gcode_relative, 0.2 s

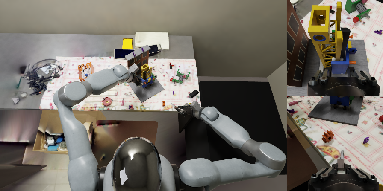R 460 -265 15, 46 47 -75, 72 -69 0, 17. L 637 -20 85, 27 -43 -86, -85 -52 0, 38. Camera -1 -19 1221, 43 -1 -90, -2 -100 0

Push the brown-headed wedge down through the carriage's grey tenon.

T1 G91 G1 X6.2 Y2.5 Z17.2 A-2.7 B-1.7 C3.6 S0.0
T2 G91 G1 X0.0 Y0.0 Z0.0 A0.0 B0.0 C0.0 S0.0
